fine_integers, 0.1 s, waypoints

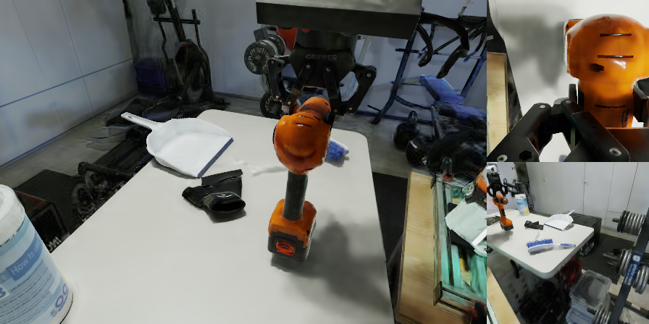R 394 376 257, -1 0 -100, 99 12 -1, 52. Camera 303 751 437, 39 -73 -55, -87 -49 4
39400,37591,25687,-20801,-23379,81,5224

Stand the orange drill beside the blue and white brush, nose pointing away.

39876,37442,28132,-20943,-23464,-58,1234
